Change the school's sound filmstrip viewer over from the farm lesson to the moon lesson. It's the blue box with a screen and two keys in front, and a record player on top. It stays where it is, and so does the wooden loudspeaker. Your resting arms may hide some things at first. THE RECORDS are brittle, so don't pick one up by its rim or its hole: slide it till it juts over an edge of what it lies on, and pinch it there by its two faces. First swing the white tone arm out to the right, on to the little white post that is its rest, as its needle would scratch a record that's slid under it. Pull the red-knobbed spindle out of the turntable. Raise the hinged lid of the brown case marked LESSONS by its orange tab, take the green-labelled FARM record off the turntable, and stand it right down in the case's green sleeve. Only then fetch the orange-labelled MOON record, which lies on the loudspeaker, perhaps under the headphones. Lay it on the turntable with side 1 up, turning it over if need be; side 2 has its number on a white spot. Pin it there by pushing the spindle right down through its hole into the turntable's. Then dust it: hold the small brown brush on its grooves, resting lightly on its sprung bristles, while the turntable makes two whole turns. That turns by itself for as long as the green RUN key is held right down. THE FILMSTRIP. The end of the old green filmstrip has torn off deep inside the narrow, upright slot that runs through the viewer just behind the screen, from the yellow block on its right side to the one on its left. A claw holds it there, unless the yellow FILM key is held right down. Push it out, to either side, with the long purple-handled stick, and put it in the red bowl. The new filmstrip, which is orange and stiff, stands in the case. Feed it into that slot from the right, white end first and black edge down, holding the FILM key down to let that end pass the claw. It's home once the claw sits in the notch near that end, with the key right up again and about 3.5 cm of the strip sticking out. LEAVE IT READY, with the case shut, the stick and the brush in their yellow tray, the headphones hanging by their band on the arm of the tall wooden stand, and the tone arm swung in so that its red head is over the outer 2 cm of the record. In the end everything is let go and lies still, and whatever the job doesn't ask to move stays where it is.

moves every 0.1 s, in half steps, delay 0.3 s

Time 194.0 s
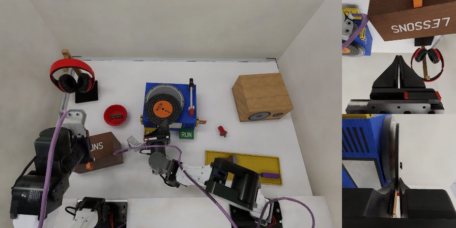C566 R498686327488503599500400503005 L439659295499571571400501498000

R505510497
R503504498
hold
hold
R500500500500500500514
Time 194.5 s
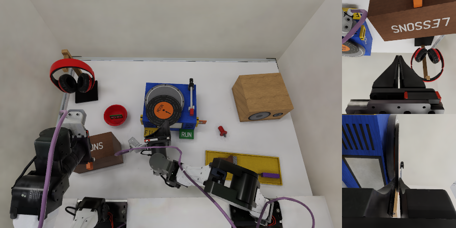C566 R499688327488503599499400503005 L439659295499571571400501498000

R500502500500500500506
R500502500500500500522
R500506500499500498513
R500506500499500498520
R500508500499500498510
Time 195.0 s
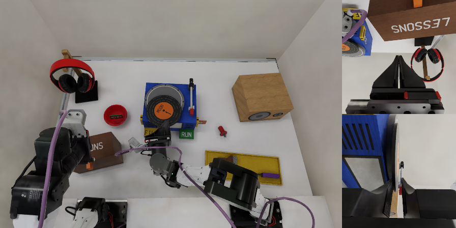C566 R499688327488503599499400503015 L439659295499571571400501498000

R500508500499500498507
R500508500
R500508496
R500508488
R503510473
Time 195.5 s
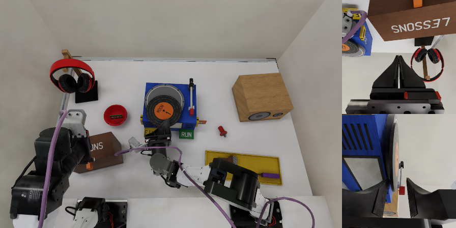C566 R499688327488503599500400503036 L439659295499571571400501498000

R505508460
R507504450
R510496449
R522484453497500506500
R532472459493498513500
